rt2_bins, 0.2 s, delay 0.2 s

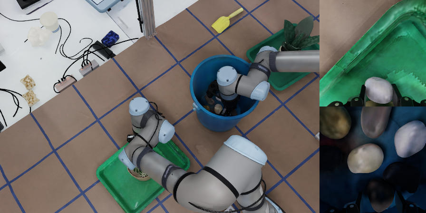R 432 -27 30, -20 -11 -97, 31 -95 4, 50. L 541 390 25, -20 17 -97, -66 -75 0, 39. Camera 158 520 1454, 32 -20 -93, -61 -79 -4

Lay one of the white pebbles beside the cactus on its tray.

0 128 128 128 128 128 128 230 128 129 128 128 128 128 85
